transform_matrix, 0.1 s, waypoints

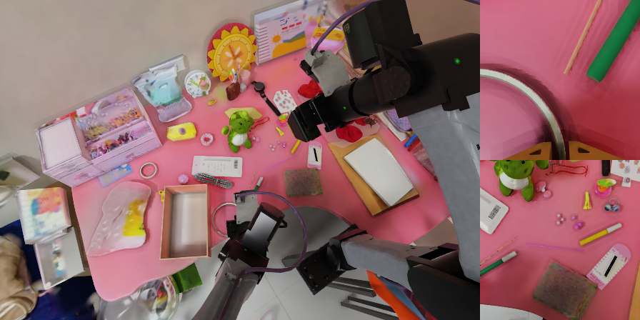R 273 -264 297, 45 1 -89, 1 -100 0, 88. L 216 -68 13, 51 -24 -83, -43 -90 -1, 4. Camera 115 10 702, 34 -21 -92, -52 -85 0
right matrix: 0.891 0.011 0.453 0.273 0.007 -1.000 0.009 -0.264 0.453 -0.005 -0.891 0.297; gripper: 0.088
left matrix: 0.746 -0.429 0.510 0.216 -0.359 -0.903 -0.235 -0.068 0.561 -0.008 -0.828 0.013; gripper: 0.004

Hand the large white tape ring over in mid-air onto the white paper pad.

right matrix: 0.857 0.207 0.473 0.280 0.178 -0.978 0.105 -0.252 0.484 -0.006 -0.875 0.282; gripper: 0.076
left matrix: 0.744 -0.423 0.517 0.211 -0.356 -0.906 -0.229 -0.078 0.565 -0.014 -0.825 0.063; gripper: 0.000
